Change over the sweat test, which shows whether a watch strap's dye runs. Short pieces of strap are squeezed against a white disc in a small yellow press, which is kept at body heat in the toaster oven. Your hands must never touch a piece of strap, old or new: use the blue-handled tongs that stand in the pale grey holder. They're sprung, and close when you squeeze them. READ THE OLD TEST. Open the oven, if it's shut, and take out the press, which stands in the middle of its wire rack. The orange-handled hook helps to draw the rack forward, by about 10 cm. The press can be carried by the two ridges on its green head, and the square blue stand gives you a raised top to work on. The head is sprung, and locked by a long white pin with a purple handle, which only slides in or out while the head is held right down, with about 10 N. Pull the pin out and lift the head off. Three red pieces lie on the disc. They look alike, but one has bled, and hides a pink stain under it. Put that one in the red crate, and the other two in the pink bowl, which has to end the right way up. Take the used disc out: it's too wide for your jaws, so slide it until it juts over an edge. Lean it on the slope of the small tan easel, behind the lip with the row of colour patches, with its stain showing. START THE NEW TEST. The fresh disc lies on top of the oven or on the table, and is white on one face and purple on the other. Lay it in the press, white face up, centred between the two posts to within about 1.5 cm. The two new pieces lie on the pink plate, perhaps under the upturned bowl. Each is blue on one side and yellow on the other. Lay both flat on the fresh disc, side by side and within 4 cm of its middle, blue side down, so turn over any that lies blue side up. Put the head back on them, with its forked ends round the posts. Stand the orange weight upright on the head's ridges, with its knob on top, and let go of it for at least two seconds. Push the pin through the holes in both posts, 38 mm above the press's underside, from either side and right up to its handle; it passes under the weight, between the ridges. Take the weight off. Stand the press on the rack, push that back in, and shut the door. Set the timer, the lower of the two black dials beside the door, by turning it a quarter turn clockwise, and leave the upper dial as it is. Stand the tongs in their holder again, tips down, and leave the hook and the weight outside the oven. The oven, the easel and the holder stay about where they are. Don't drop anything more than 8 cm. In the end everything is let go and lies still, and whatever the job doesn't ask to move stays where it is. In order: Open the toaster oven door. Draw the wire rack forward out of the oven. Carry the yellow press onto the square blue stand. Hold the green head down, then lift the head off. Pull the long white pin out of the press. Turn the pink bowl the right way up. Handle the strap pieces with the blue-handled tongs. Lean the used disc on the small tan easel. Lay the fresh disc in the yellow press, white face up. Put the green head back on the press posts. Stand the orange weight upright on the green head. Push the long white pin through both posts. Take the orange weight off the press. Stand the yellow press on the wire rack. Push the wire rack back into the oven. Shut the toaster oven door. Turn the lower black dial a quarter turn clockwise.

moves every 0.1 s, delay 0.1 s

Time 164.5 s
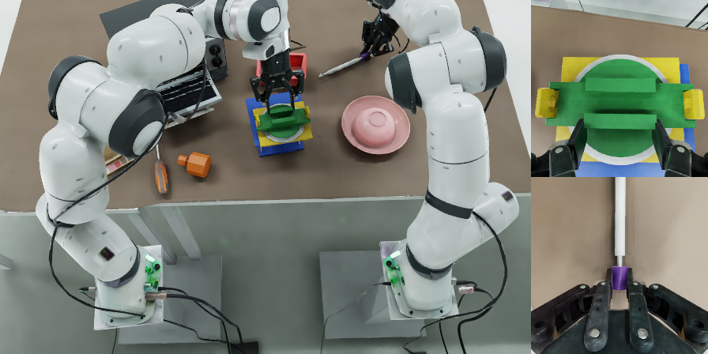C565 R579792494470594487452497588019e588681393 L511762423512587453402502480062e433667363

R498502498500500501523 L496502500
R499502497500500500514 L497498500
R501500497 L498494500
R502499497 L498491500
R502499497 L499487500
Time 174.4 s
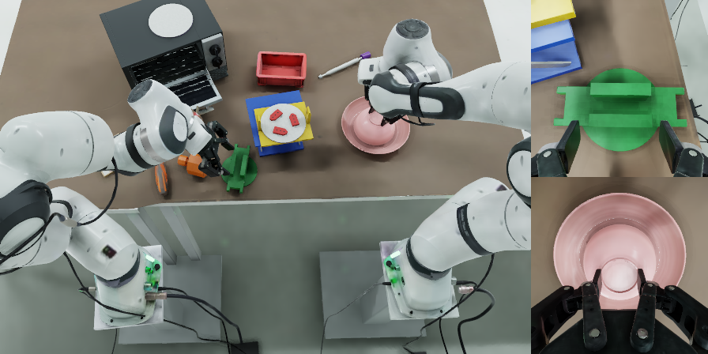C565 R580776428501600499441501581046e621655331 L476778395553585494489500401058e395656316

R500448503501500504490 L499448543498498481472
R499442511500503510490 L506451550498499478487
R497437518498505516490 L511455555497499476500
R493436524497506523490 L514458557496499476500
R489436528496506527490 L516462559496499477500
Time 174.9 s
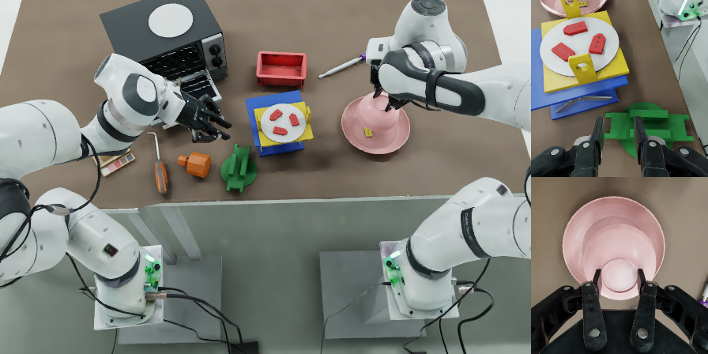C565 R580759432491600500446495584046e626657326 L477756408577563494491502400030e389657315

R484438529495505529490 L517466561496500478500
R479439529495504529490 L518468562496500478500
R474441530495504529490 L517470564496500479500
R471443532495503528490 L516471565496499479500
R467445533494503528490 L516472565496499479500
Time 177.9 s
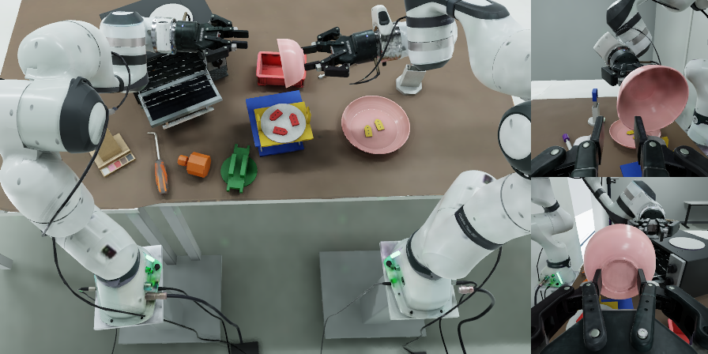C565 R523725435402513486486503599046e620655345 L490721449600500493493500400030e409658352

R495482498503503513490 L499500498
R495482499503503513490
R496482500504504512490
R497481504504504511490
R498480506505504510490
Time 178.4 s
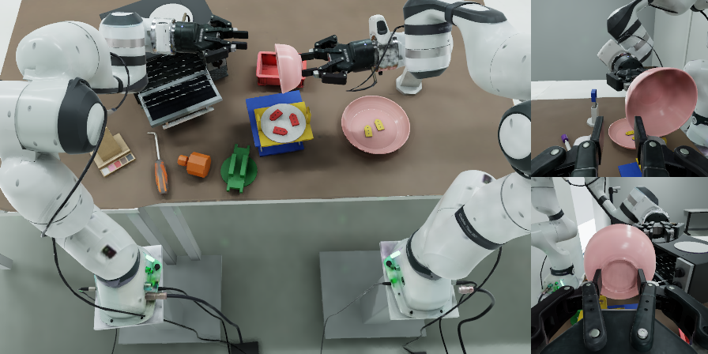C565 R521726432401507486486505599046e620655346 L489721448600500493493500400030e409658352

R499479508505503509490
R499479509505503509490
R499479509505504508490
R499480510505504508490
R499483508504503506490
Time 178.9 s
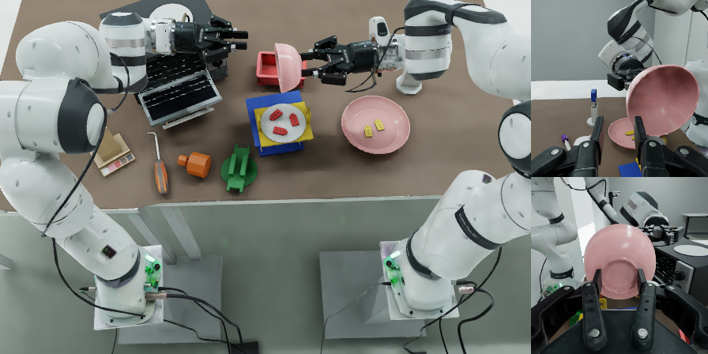C565 R521724432401504487487503599046e620655346 L489721448600500493493500400030e409658352

R500487505503502505490
R500491503502501503490
R500493502
R500496501
R500497501
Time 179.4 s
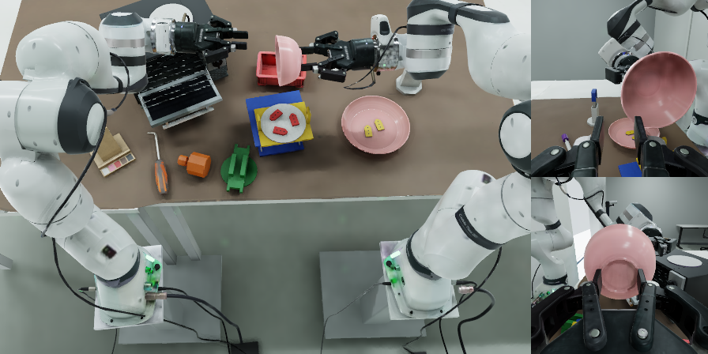C565 R521721434401499489489500599046e621655346 L489722448600500493493500400030e409658352

hold
hold
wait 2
L515497498500502500500
L529495496500503499500
L529495497500503499500
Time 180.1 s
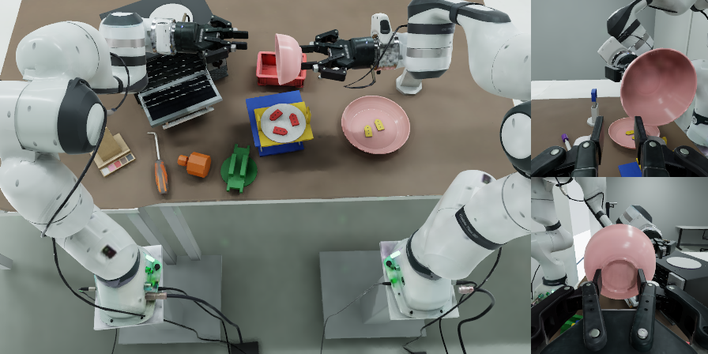C565 R521720434401499489489499599046e621655346 L491721447600500492492500400030e409658352

L533496499
L533497503
L525498506
L526499506
L525499507
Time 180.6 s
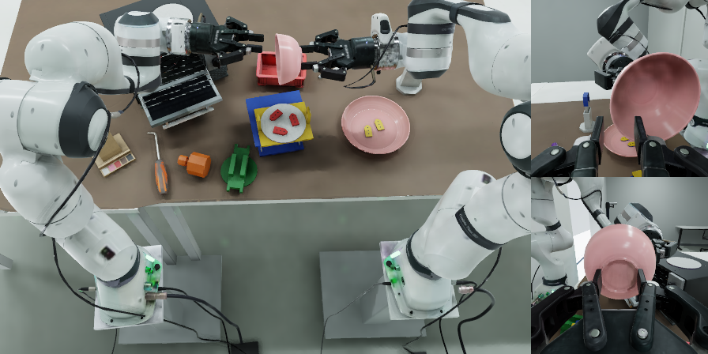C565 R521720434401499489489499599046e621655346 L500720444599501489489502401030e411658351

L525499507498499498500
L521500508
L519500509
L518501510
L519502510498498498500
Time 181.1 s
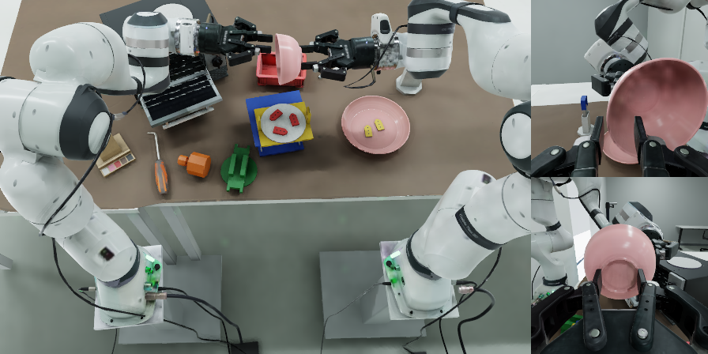C565 R521720434401499489489500599046e621655346 L505720444599500489489502401030e411658351

L520503510
L520503509
L520503509
L517503510
L514503511
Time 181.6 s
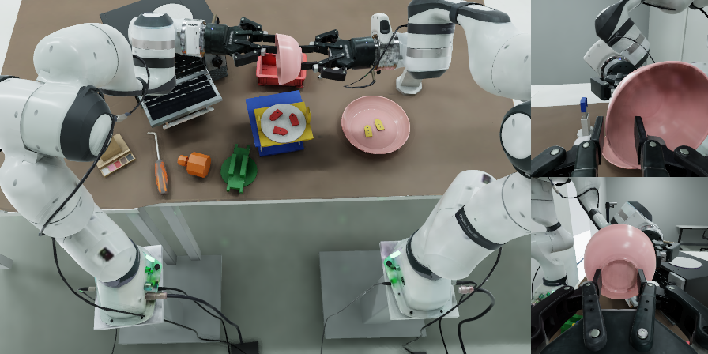C565 R521720434401499489489500599046e621655346 L508720443599500489489501401030e412658351

L511503511
L510503511
L510503511
L509503509
L507503506
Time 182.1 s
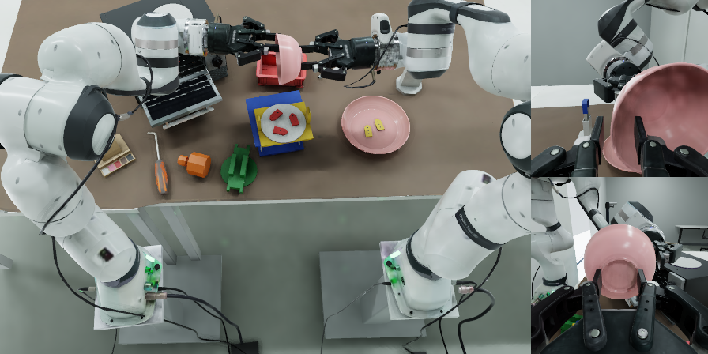C565 R521720434401499489489500599046e621655346 L511720445600499491491501400030e414658352

L504501503
hold
L498497499
L497496498
L497497497
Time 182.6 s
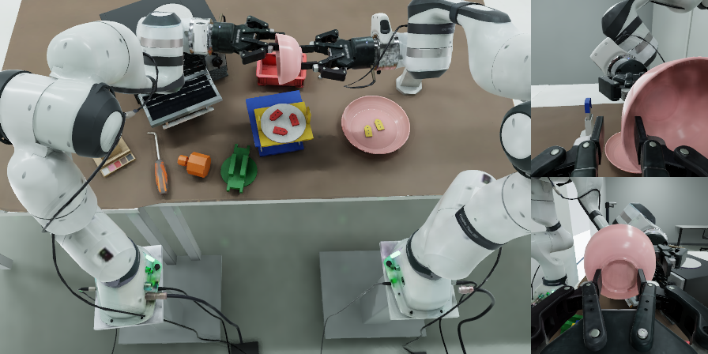C565 R521720434401499489489500599046e621655346 L512721447600499491491500400030e416659354

L497497497
L497497498
L497498498
L497498498
L497498499
L497499498
L497499498
L498500498
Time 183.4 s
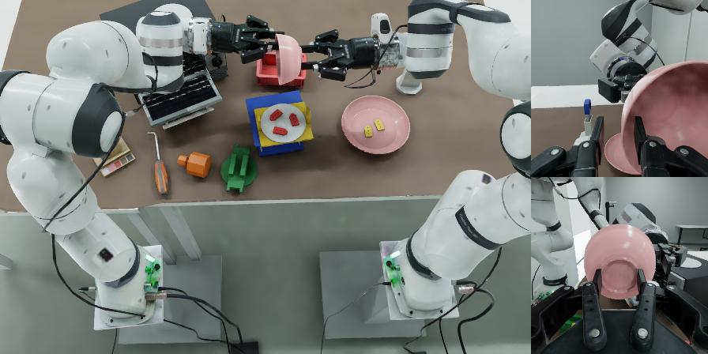C565 R521720434401499489489500599046e621655346 L512720447600498490490500400030e415659354

L498501498
L498501498
L499501498
hold
hold
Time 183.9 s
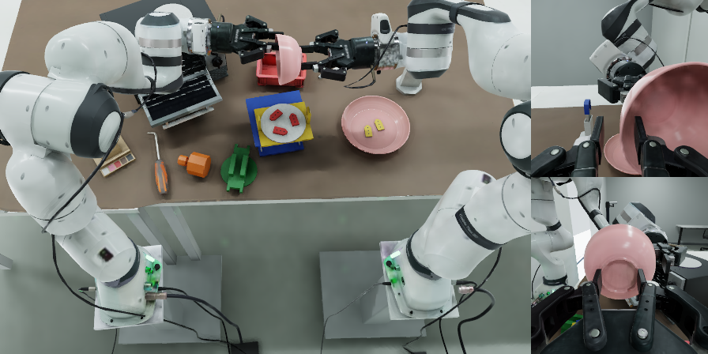C565 R521720434401499489489500599046e621655346 L511720446600498491491500400030e415659354

hold
hold
hold
L500501500500501501469
L500501500500501501469
L500501500500501501472
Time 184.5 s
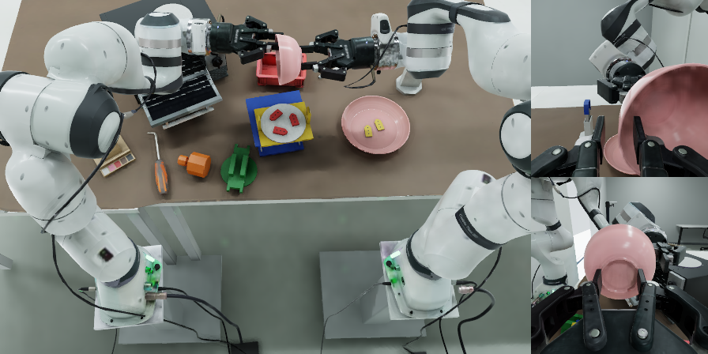C565 R521720434401500489489500599046e621655346 L511720446600498491491500400013e415659354

L500501500500501501487
hold
hold
hold
hold
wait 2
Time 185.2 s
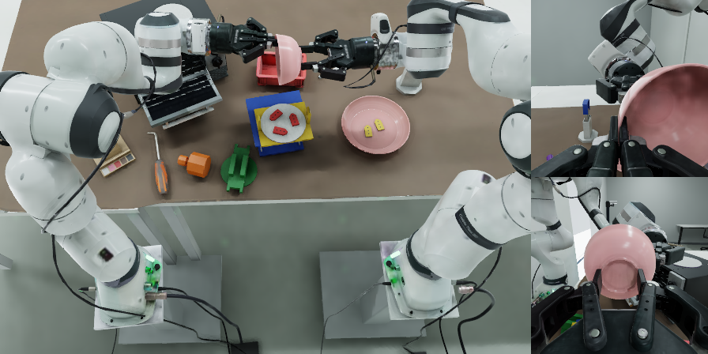C565 R521721434401500489489500599046e621655346 L511720446599498490490500401004e415659354

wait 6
L501501501
L501501501
L501501501
L501501501
L501501501
L501501501
L501501501
L501501501
R500500500500500500520
R500500500500500500520
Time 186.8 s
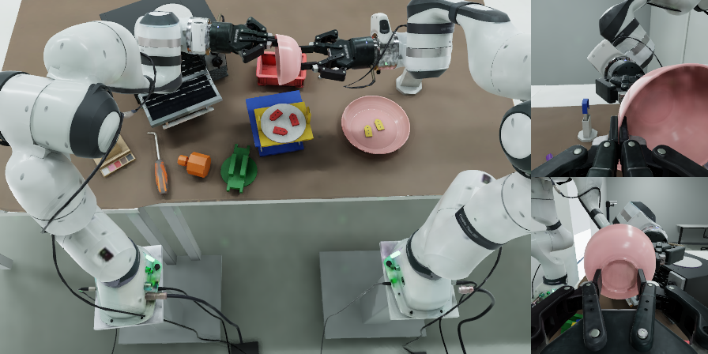C565 R521721434401500489489500599046e621655346 L511720446599499489489500401004e415659354

R500500500500500500520
R500500499500500500514
hold
hold
hold
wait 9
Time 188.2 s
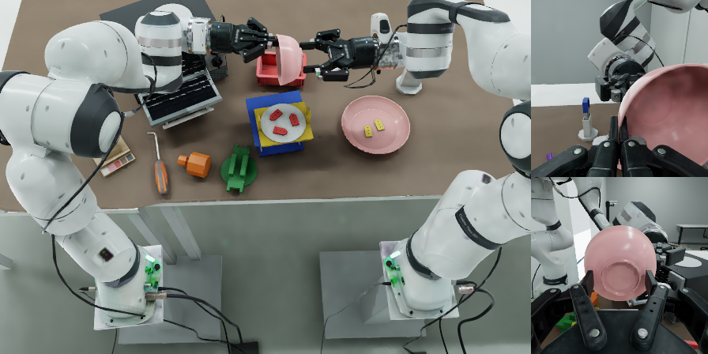C565 R521721434401500489489500599066e621655346 L512720446599499490490500401004e415659354

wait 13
R515499501 L488498506498499502496
R530499503 L475496512496499504496
R530499502 L475496511496499504497
R537497503496500497500 L481493516492500509496
R541496503493500494500 L489490519488501514497
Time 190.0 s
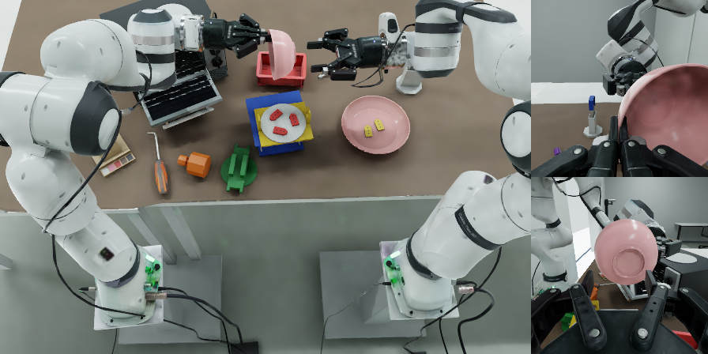C565 R528722436400502490490500600066e622656344 L505720450600500493493496400004e414659354

R534494502493500495500 L496490516489501514496
R534492506491500491500 L501489523487500517496
R532492510488501487500 L503491527485498519496
R533494514485502483500 L506493532483497522497
R533494517484503481500 L510494535482496523497
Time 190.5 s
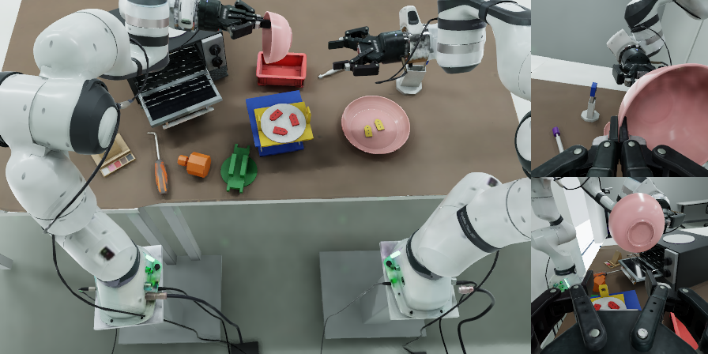C565 R541721437401513490492516598066e627656340 L504714458599514492496476403004e414659355

R533496517483504480500 L517499536482495523496
R532498517483505479500 L522504536483494523497
R532501517483506479500 L527512533483493524496
R532502517484507479500 L529516530483492524497
R532503517484507479500 L530522523484491524497
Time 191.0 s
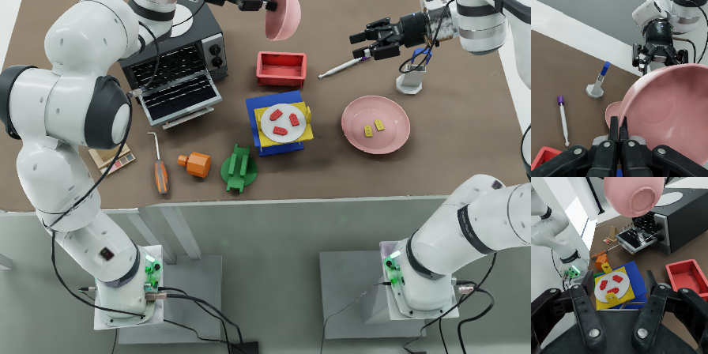C565 R553721442406533490503536593066e628656336 L508713467594533492508456411004e419661359

R533504518484508479500 L530526518485490523496
R532505518484509479500 L528530511485488523497
R532506519484510479500 L526531506486487522497
R532509519484510479500 L522532502487486522497
R532511520484511478500 L519532499487486521496
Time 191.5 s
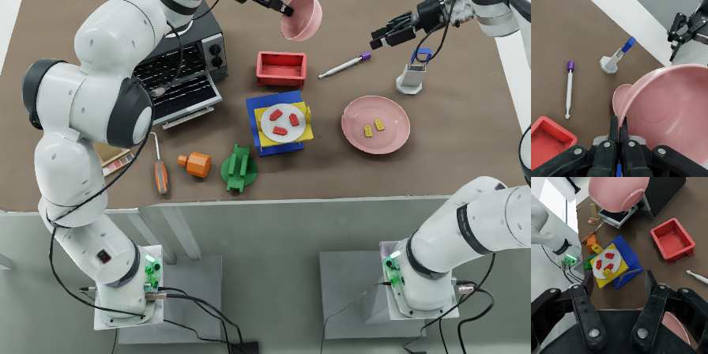C565 R567721447417556493528551582066e626656335 L519724470582556493534441427004e427665363

R532514521485511478500 L516532496488485521497
R532515521485512478500 L515533495489484521496
R532516521485512478500 L513533494490483521497
R533516521485513478500 L513533493490482521497
R533517520486514478500 L511533493491482521497
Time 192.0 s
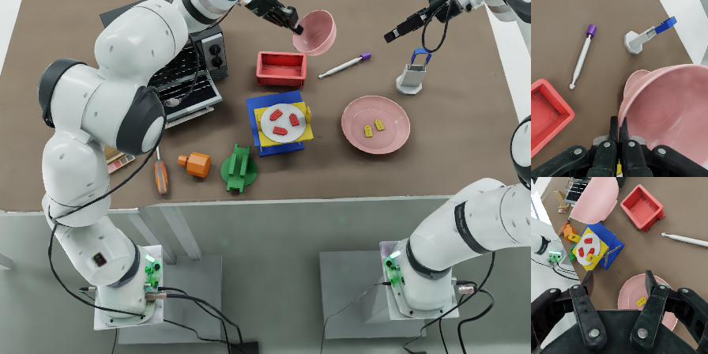C565 R578723452431572496551553567066e623655336 L524736466570571494557439445004e432667362

R533517520487514478500 L509533493492481520497
R533518520488515478500 L507533493493481520496
R533518520488516478500 L506532493494480520497
R532520521490516479500 L506532492495480520497
R531521521491517479500 L506532492496479520497
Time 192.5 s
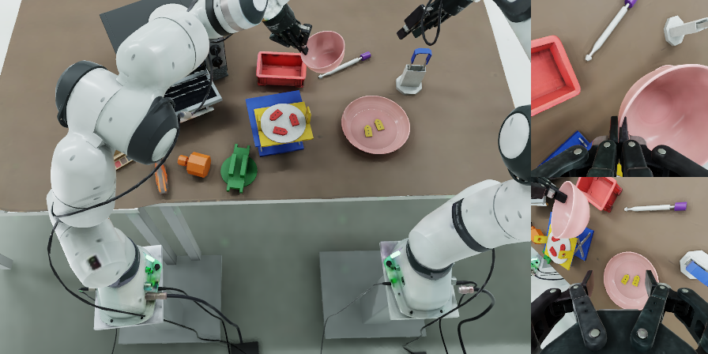C565 R591728457452588497578544545066e619655340 L528750460550586495582451471004e439669360

R531523521492517479500 L506532492498479519497
R530525520492518478500 L505532492499479519497
R529526520493518479500 L505531493500479519497
R528528519494518479500 L504530493500478519497
R526530518495519479500 L504532496501481516497
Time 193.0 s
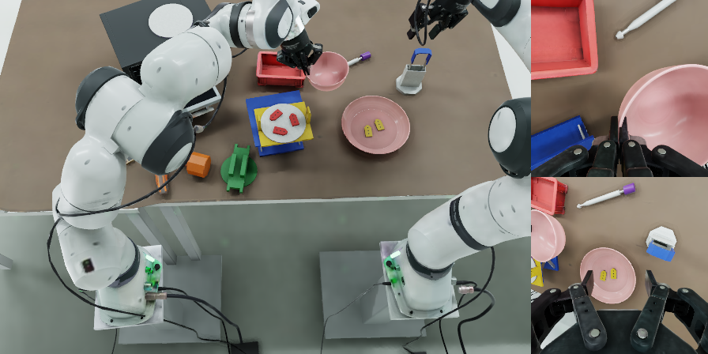C565 R601734462472596499593528523066e616655343 L530763454532595497595468495004e445672358

R525533517496519479500 L505533498502483514497
R521537515497518480500 L503535503503489510497
R518542512497516482500 L502535508504494507497
R513544508498511487500 L502530511505497505497
R509544505498506492500 L502525511505498503497
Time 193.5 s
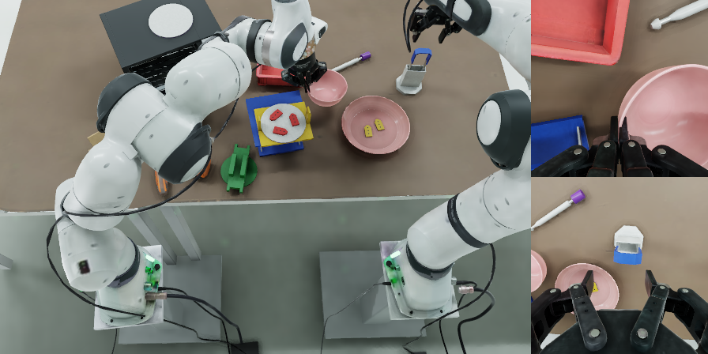C565 R609745467495600501600505497066e613655347 L530778450519598498598481511004e453677358

R506533504498502495500 L504514508504498501497e504506504
R505529502498501496500 L505509506504498500497
R504526503498500497500 L506505505503498499497
R503526503499500497500 L504505505503499500497
R502522502499499497500 L502505504503499500496
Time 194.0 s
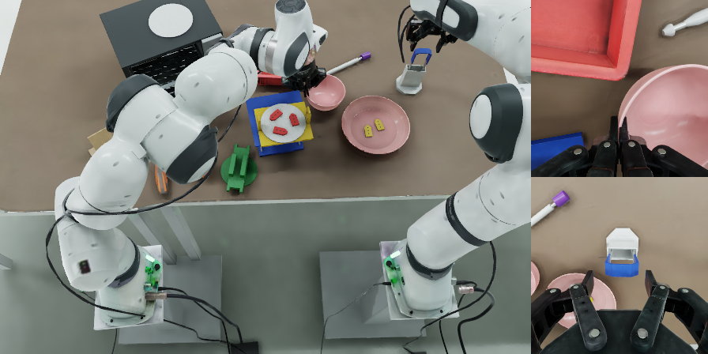C565 R610754467498600501600502495066e611655350 L531783451518598499598482511004e455679359

R501522502499499497500 L502504504503499500496
R501520502498499498500 L502504504
R502520503 L501504504
R502520503 L501504503
R501520503 L500504503
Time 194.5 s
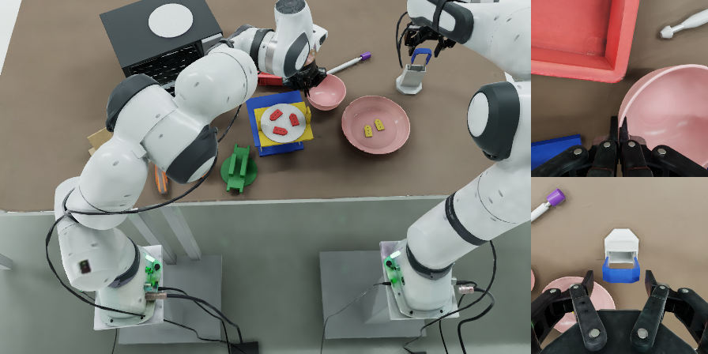C565 R610758467498600501600502495066e610655351 L531783452519598501598481511004e455679359

R501521503 L499503501
R500518503 L498503500
R500515503 L497503500
R500512503 L497503500
R500511503 L497503500
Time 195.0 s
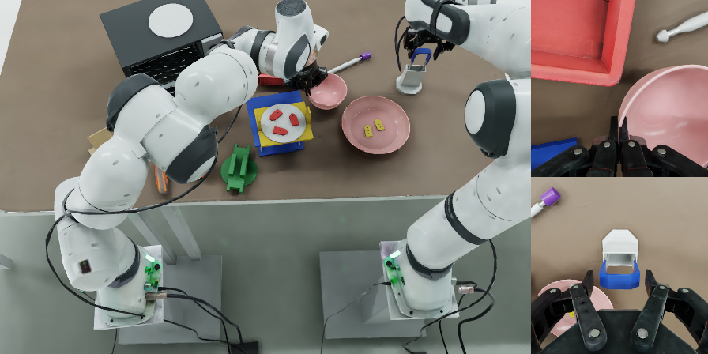C565 R611761467499600501600501494066e610656353 L532783453519598502597481512004e455679359

R499509503 L497503500
R499507503 L497503500
R499503502 L497503500
R499500502 L497503500
R499497502 L497503500
